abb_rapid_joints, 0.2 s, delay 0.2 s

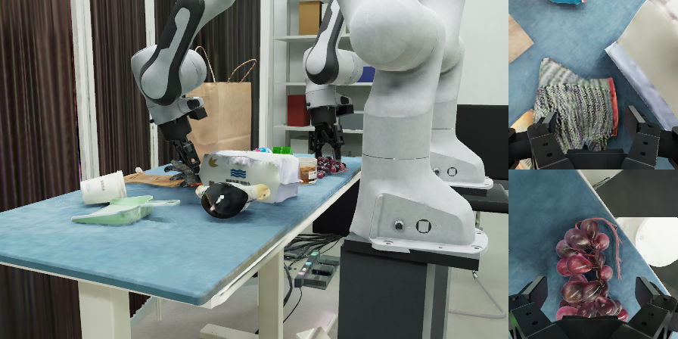R joints -4 0 1 -167 17 155 62, 284 -258 38, -18 14 -97, -78 58 23, 85. L joints -6 35 -9 -110 -18 132 86, 541 52 33, -25 -26 -93, -75 66 2, 62. Camera -151 1079 279, 44 -88 -19, -89 -45 0
T_ROB_R: MoveAbsJ [-4.5,-0.1,0.9,-167.1,17.1,154.8,61.9], vmax, fine, tool0;
T_ROB_R: g_MoveTo 84.9;
T_ROB_L: MoveAbsJ [-6.1,34.8,-9.0,-110.4,-17.5,132.3,85.6], vmax, fine, tool0;
T_ROB_L: g_MoveTo 62.0;

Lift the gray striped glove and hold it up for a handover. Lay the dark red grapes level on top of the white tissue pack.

T_ROB_R: MoveAbsJ [-4.0,2.5,1.5,-167.0,19.4,157.3,60.5], vmax, fine, tool0;
T_ROB_R: g_MoveTo 81.0;
T_ROB_L: MoveAbsJ [-6.1,36.1,-9.3,-110.5,-17.9,133.9,86.0], vmax, fine, tool0;
T_ROB_L: g_MoveTo 58.1;
